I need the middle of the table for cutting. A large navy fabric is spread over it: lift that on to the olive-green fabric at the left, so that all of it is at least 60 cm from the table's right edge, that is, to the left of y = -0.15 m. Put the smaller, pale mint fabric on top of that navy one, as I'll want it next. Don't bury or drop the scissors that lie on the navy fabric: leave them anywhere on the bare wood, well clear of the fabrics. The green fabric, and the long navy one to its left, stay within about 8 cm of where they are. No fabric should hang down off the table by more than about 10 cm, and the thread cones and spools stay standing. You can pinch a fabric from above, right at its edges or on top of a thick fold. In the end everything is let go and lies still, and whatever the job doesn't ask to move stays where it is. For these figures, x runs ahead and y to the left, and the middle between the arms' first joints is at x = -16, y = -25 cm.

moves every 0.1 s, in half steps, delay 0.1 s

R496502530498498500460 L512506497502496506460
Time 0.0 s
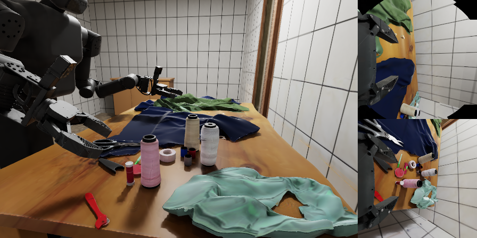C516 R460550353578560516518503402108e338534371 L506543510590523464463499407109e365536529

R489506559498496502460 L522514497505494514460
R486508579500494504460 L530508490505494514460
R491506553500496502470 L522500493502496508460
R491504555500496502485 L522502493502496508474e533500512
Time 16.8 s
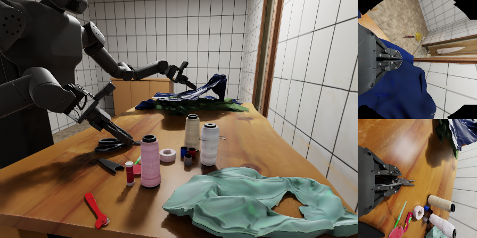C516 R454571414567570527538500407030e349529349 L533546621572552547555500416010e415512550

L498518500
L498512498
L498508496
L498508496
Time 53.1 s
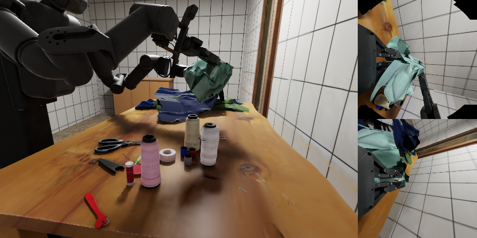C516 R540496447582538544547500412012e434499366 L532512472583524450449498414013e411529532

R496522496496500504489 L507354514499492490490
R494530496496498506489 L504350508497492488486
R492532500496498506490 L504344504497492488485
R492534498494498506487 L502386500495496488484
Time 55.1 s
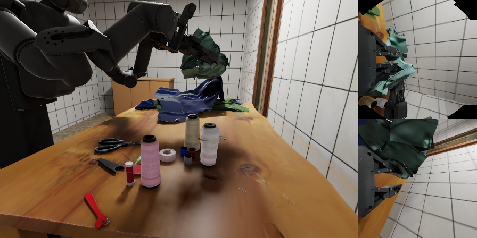C516 R535493445581537544548501412048e433500363 L531479479588522459458500409021e430519526

R459516448494506502505 L498462576500484500490
R463528438492508504500 L501460584500482498490
R466538428490510505500 L505454598500476494490
R467518442498508500500 L497478586500482500481
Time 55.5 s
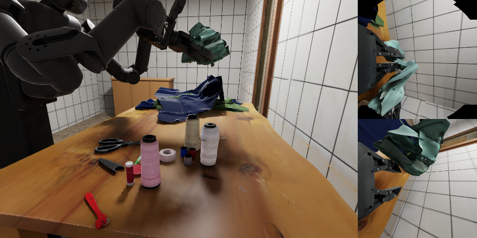C516 R527496434583540539543498410051e427504357 L530470495593519470469500405013e431515531

R463500452502508496500 L492512569502488506488e478490545
R467504448502510498500 L492514573502488506488
R465506450502508498500 L492520571502490506488
R467504450502508496500 L492520571500490506490e466494546
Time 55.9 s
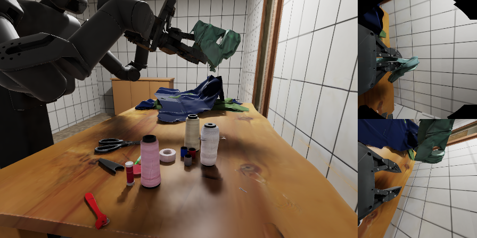C516 R521496425586538535539498408051e421507350 L528468508595519477476500403013e428513538

R467506450502508496500 L492520571500488506490e461492552
R465506448502508498500 L492522573502488506490
R465506448502508498500 L492522571502488506490
R469504452502508496500 L494520564502488506490
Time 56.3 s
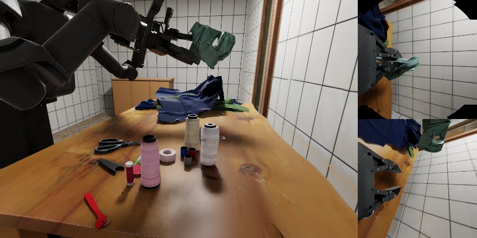C516 R514496415588535531534498406051e413510344 L526466523597518485485500401013e421511546

R480506469500506498500 L496522540500494508490e462484544
R485506475500506500500e477512491 L496522532500496508490e455480551
R483502475 L498528536502494508490
R483504475502504498500 L498528532502494506490
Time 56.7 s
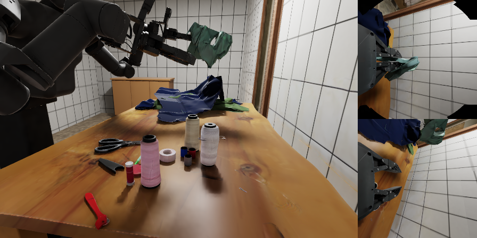C516 R510497410590534528530498405051e407512340 L525466531598519490490500400013e416508553

R487502479 L499524526502496506490e466486530
R489504487 L499522520502498506490e462480536
R491502488500502500500 L499530518502498508490
R491502490 L499530512500498508490
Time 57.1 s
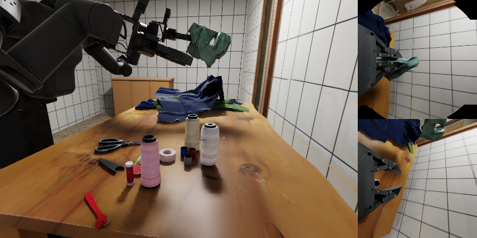C516 R508498406591533526529498404051e403512338 L525465536598519494493500400013e410505558

R493500490 L501524510500498506490e477488519
R495500490500502498500 L501524510500500506490e473484522
R494500492 L501530512502500508490
R494502492 L501528510500498508490
